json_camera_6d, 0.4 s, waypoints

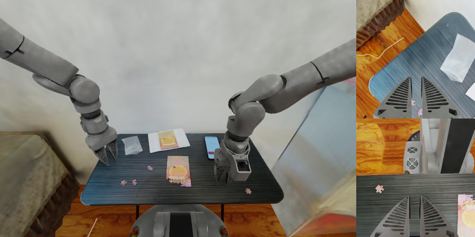R 179 248 574, 0 81 58, -100 0 0, 25. L -292 178 622, -2 80 60, 63 -45 63, 24. Base. Camera 575, 1 -81 -59
{"right": {"position": [0.179, 0.248, 0.574], "rotation": [-0.004, 0.581, -0.814, -1.000, -0.003, 0.003], "gripper": 0.025}, "left": {"position": [-0.292, 0.178, 0.622], "rotation": [-0.774, -0.389, 0.500, 0.633, -0.451, 0.629], "gripper": 0.024}, "base": [0.000, 0.000, 0.000]}

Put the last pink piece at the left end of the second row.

{"right": {"position": [0.272, 0.268, 0.561], "rotation": [-0.617, 0.454, -0.643, -0.787, -0.366, 0.496], "gripper": 0.024}, "left": {"position": [-0.292, 0.178, 0.622], "rotation": [-0.774, -0.388, 0.500, 0.633, -0.451, 0.629], "gripper": 0.024}, "base": [0.000, 0.000, -0.001]}
